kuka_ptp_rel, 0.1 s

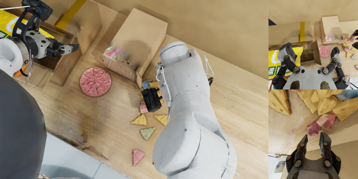R joints 4 -98 -66 -37 -61 -49 -9, 550 -117 23, 14 -13 -98, 69 72 0, 40. L joints 88 -59 -82 -126 63 17 -56, 465 253 215, 82 -10 -56, -12 -99 0, 120. Camera 154 -152 965, 33 18 -93, 48 -88 0

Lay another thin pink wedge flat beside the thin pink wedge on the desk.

R: PTP_REL {A1 -0.57, A2 -0.20, A3 -0.22, A4 0.91, A5 -0.34, A6 -0.05, A7 -0.41}
R: GRIP(37.8)
